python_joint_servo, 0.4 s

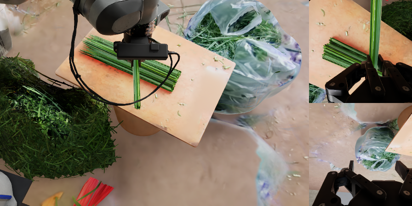R joints -3 -62 -6 -160 -2 126 -7, 353 -432 395, 48 0 -88, -3 100 -2, 87. L joints 0 11 -30 -126 7 136 -54, 477 111 149, 0 -1 -100, -35 94 -1, 17. Camera 1 -11 854, 46 3 -89, 29 -95 11
right.servo_j([-0.057, -1.089, -0.099, -2.799, -0.039, 2.207, -0.125])
right.gripper.move(0.087)
left.servo_j([0.002, 0.200, -0.524, -2.205, 0.123, 2.374, -0.944])
left.gripper.move(0.017)

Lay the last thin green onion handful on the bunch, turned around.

left.servo_j([-0.103, 0.256, -0.438, -2.112, 0.140, 2.340, -1.553])
left.gripper.move(0.000)
